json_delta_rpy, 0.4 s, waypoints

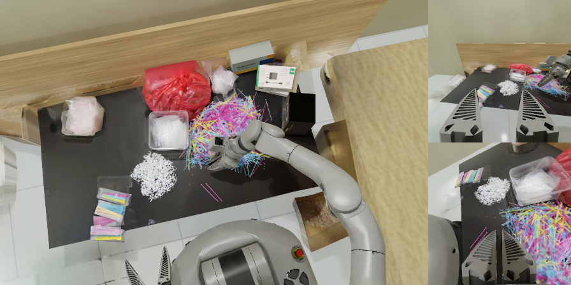R 573 -42 65, -1 51 -86, 88 -40 -25, 12. L 333 264 238, 92 1 -38, 0 -100 0, 119. Camera 353 27 1416, 22 -8 -97, -33 -94 0

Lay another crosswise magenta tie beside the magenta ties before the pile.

{"right": {"position": {"x": 45.7, "y": -14.2, "z": 8.9}, "rotation": {"roll": -7.1, "pitch": -18.0, "yaw": 26.1}, "grip": 0.12}}
